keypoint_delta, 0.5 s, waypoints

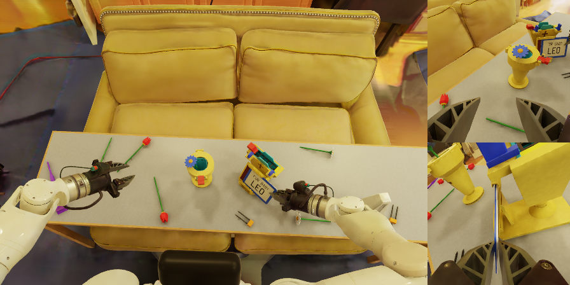R 220 1162 375, -75 52 41, 65 44 62, 2. L -298 983 397, 65 57 49, 60 0 -80, 43. Camera 1450, -1 89 46, 100 1 0

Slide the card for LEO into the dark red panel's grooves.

R471500531502501502496497497 L500500500503500496497500504
